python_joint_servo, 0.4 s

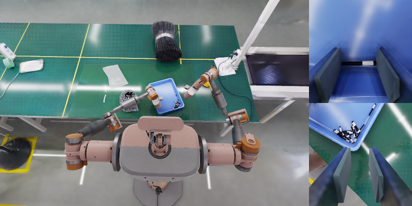R joints 148 -75 -121 -85 47 113 -11, 506 -204 189, 18 19 -96, 76 -65 1, 19. L joints -125 -100 150 -66 -27 79 10, 513 13 18, 9 -22 -97, -93 -36 -1, 38. Camera -189 6 1354, 47 3 -88, 3 -100 -1
right.servo_j([2.591, -1.318, -2.112, -1.480, 0.826, 1.968, -0.192])
right.gripper.move(0.019)
left.servo_j([-2.180, -1.752, 2.621, -1.159, -0.478, 1.383, 0.176])
left.gripper.move(0.038)

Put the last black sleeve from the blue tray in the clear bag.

right.gripper.move(0.018)
left.servo_j([-2.199, -1.752, 2.615, -1.195, -0.489, 1.424, 0.161])
left.gripper.move(0.031)
